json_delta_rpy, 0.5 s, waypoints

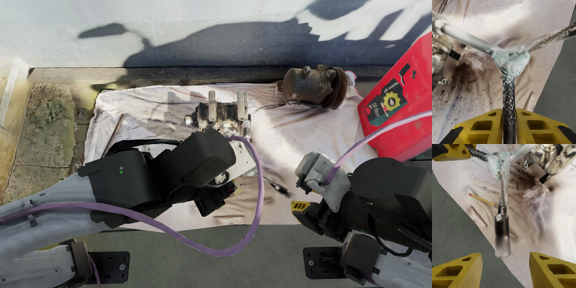R 113 -157 232, 39 50 -77, 79 -61 0, 37. L 156 -22 203, 27 -52 -81, -88 -47 0, 9. Camera 10 2 710, 40 -1 -92, -2 -100 0

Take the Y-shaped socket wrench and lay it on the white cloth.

{"right": {"position": {"x": 20.3, "y": 32.4, "z": -33.9}, "rotation": {"roll": -0.2, "pitch": 0.1, "yaw": 0.2}, "grip": 0.39}, "left": {"position": {"x": 0.0, "y": -0.2, "z": 0.3}, "grip": 0.00}}
